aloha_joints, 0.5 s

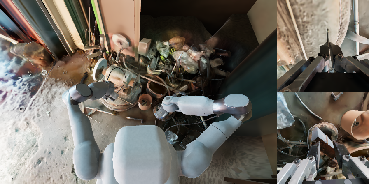R joints 37 40 -103 118 3 -26 -46, 362 -189 282, 13 3 -99, 75 65 12, 27. L joints -25 -71 118 -66 -22 11 38, 545 261 145, 13 19 -97, -83 55 0, 4. Camera 10 18 1503, 39 -3 -92, -3 -100 2
[-0.440, -1.239, 2.064, -1.157, -0.376, 0.198, 0.657, 0.04, 0.647, 0.701, -1.792, 2.057, 0.045, -0.454, -0.805, 0.26]

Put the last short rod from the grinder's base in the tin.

[-0.590, -1.019, 1.965, -1.505, -0.472, 0.409, 0.609, 0.00, 0.647, 0.701, -1.792, 2.057, 0.045, -0.454, -0.805, 0.26]
